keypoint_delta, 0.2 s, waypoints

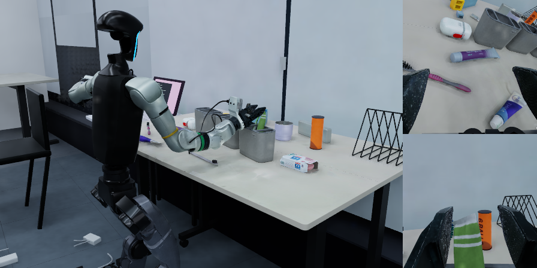R 207 269 1326, 80 -40 44, 49 2 -87, 44. L -322 287 1663, 91 35 22, 35 -39 -85, 82. Camera 450, 0 27 96, 100 1 0

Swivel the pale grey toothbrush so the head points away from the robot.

R484495493498500503502501495 L500500500500500500500500500
